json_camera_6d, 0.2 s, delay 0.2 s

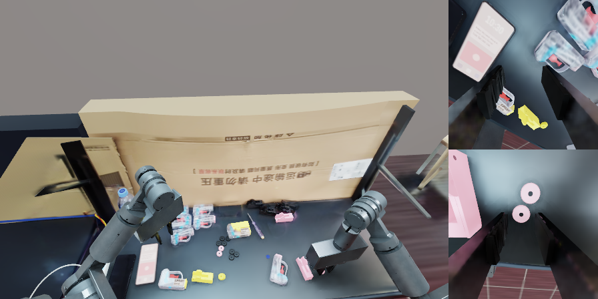R 349 419 744, 0 79 61, 98 -13 17, 29. L -210 307 758, 0 79 61, 67 -45 59, 40. Base. Camera 806, 1 -80 -61
{"right": {"position": [0.349, 0.419, 0.744], "rotation": [-0.213, -0.593, 0.776, 0.977, -0.129, 0.169], "gripper": 0.029}, "left": {"position": [-0.210, 0.307, 0.758], "rotation": [-0.741, -0.411, 0.531, 0.672, -0.450, 0.588], "gripper": 0.040}, "base": [0.000, 0.000, 0.000]}

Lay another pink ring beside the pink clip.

{"right": {"position": [0.348, 0.411, 0.739], "rotation": [-0.213, -0.593, 0.776, 0.977, -0.129, 0.170], "gripper": 0.029}, "left": {"position": [-0.210, 0.307, 0.758], "rotation": [-0.741, -0.411, 0.530, 0.671, -0.451, 0.589], "gripper": 0.039}, "base": [0.000, 0.000, 0.000]}
